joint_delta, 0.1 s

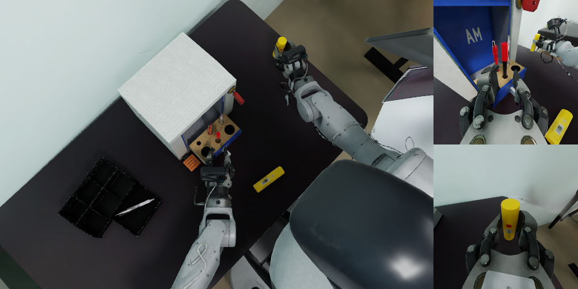R joints -87 -71 93 -82 -68 13 -10, 515 -438 107, 94 -32 -7, -32 -95 0, 32. L joints 45 -50 0 -104 39 26 22, 395 -24 177, 70 -71 -7, -71 -71 2, 26. Camera 253 126 1334, 14 -13 -98, -70 -71 0

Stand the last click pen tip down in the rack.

R455503495449494486482494 L516528486483464478518501
